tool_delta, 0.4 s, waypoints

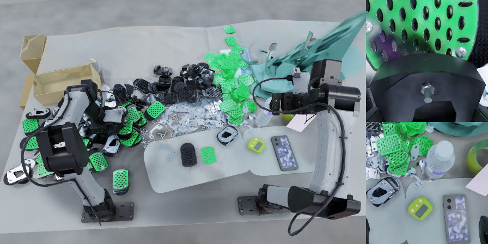R 344 615 395, -3 87 49, 100 1 4, 98. L -329 837 426, 17 99 -3, 3 -4 -100, 66. Camera 924, -1 88 47, 100 1 0

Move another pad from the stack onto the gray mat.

R500500500 L521502471500499500486
